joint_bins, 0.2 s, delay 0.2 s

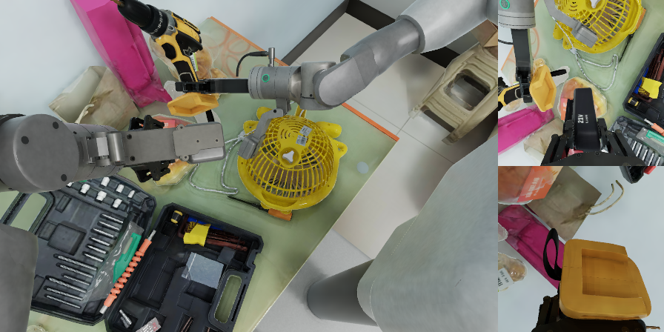R joints 58 44 -89 -109 -71 28 31, 530 -27 246, 86 42 -30, -13 73 67, 44. L joints -104 59 100 -106 -23 -3 -64, 420 113 321, 13 -50 -85, -66 60 -45, 31. Camera 175 201 758, 27 -31 -91, -76 -65 0

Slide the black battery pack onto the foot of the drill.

128 128 128 128 128 128 127 0 128 125 127 130 123 134 128 0
